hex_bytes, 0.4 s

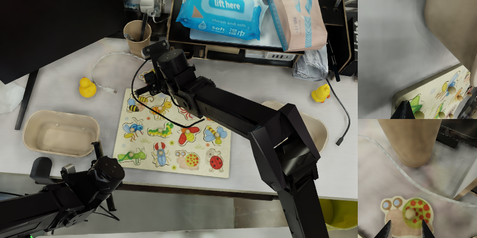R -48 811 491, -39 67 63, 87 6 48, 24. L -143 831 242, 16 76 63, -15 -61 78, 0. Camera 850, 2 91 40, 100 -2 0

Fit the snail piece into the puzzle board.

7BD7F09517F979E794B52800800800800800800FFF
